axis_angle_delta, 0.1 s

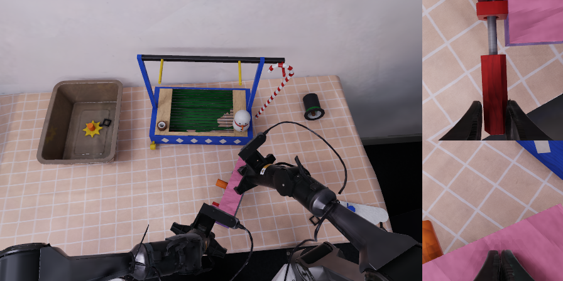R 259 -155 101, 40 32 -86, 64 -77 1, 0. L 94 -27 88, 24 -14 -96, -52 -86 0, 16. Camera 4 -29 856, 43 -5 -90, -8 -100 2

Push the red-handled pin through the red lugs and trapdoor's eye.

right position: -0.3 0.0 -0.2; rotation: -0.05 0.88 0.47 1.7
left position: 0.9 -0.6 0.1; rotation: -0.90 -0.43 -0.07 0.7; gripper: 0.0
